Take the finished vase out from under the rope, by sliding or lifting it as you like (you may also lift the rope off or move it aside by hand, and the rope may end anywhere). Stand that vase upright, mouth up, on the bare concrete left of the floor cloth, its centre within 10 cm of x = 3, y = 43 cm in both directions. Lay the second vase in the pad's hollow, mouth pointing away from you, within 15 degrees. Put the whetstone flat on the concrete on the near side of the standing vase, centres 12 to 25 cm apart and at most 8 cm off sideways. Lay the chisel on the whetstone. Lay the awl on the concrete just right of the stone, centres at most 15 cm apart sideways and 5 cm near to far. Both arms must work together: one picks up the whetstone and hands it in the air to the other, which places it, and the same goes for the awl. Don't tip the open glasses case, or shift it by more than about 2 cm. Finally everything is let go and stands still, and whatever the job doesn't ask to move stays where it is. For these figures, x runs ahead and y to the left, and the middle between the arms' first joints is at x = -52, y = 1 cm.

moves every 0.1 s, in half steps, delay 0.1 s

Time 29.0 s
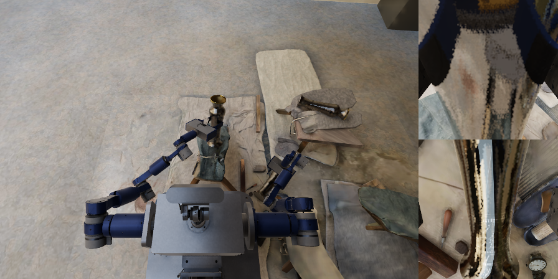C560 R603848375493600494573502432086e575777317 L508762432561541568578482440077e412762337

R507518503
R504518501497500501500
R502526501
R504526500
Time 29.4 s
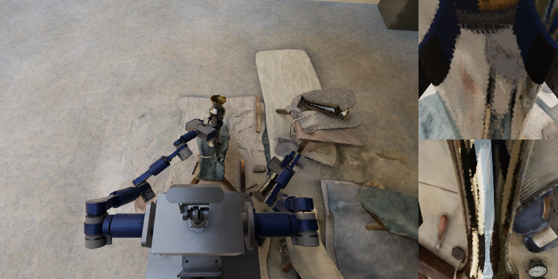C560 R604853375492599492574501432086e577776318 L508762432561541568578482440077e412762337

R504526500497500501500
R504526501
R504518501
R501518498
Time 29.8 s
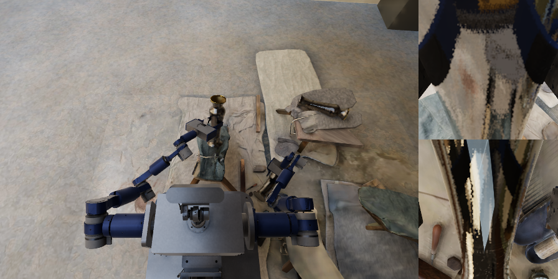C560 R604858375491599491574500432086e578776319 L508762432561541568578482440077e412762337

R499520497
R498518499
R498516499
R499516497
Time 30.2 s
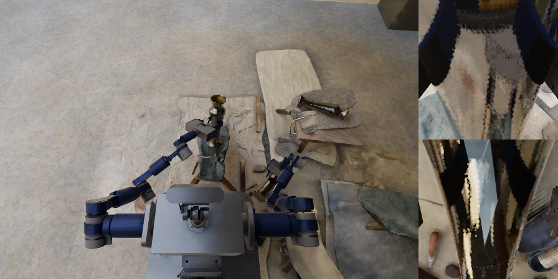C560 R604862375491599491574501432086e579776319 L508762432561541568578482440077e412762337

R501514498
R500512500
R500510500
R498510499
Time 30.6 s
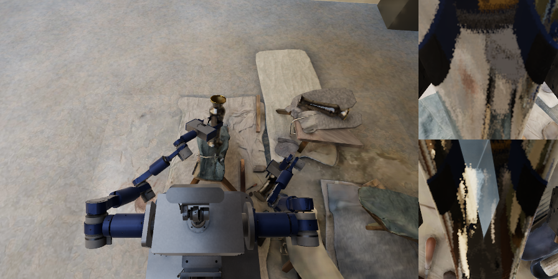C560 R604864375491599491574501432086e579776319 L508762432561541568578482440077e412762337

R498510499
R500508500
R500504500
R501504498
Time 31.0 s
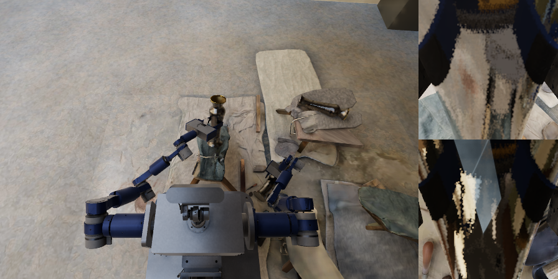C560 R604866375491599491573501432086e579776319 L508762432561541568578482440077e412762337

R498508499
R498508499
R500508500
R500508500
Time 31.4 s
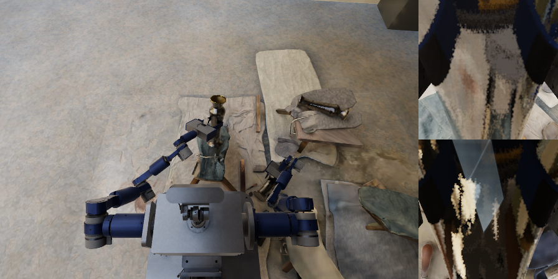C560 R604868375491599491573501432086e579776319 L508762432561541568578482440077e412762337

R500508500
R500508500
R498508499
R500504500
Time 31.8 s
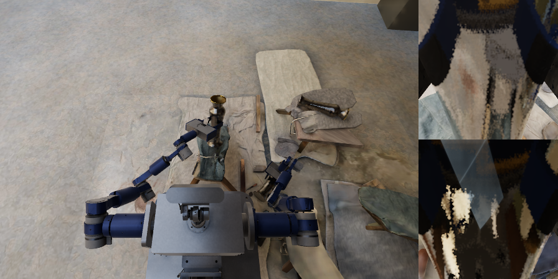C560 R604870374491599491573501432086e580776319 L508762432561541568578482440077e412762337

hold
hold
hold
R500500500498502499460
